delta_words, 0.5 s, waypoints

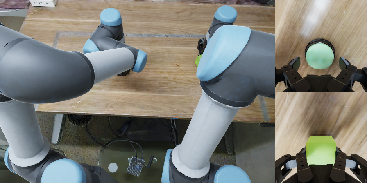R 322 862 609, -1 100 0, 46 0 -89, 51. L -86 851 590, 4 100 1, -47 1 88, 85. Camera 914, 0 89 45, 100 0 0

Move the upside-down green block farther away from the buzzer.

R right 2 down 5 away 3 tipaway 0 close 40 L right 2 up 5 away 1 tipleft 1 open 1
